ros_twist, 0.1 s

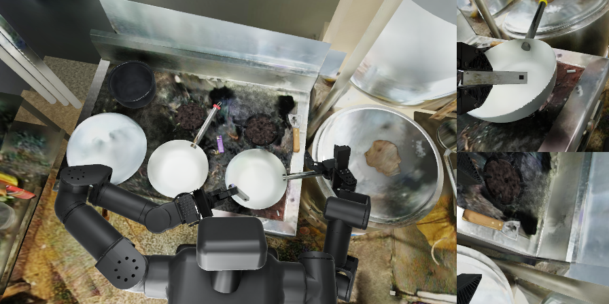R 485 -325 178, 79 23 -56, 27 -96 -1, 108. L 287 -6 178, 42 -54 -73, -19 73 -65, 20. Camera 42 0 1327, 33 2 -95, 7 -100 0

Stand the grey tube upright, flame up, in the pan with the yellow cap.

right_twist: {linear: {x: 0.000, y: 0.000, z: 0.000}, angular: {x: 0.00, y: 0.00, z: 0.00}}
right_gripper: {position: 0.108}
left_twist: {linear: {x: 0.049, y: -0.073, z: -0.014}, angular: {x: 0.33, y: -0.39, z: -0.45}}
left_gripper: {position: 0.008}
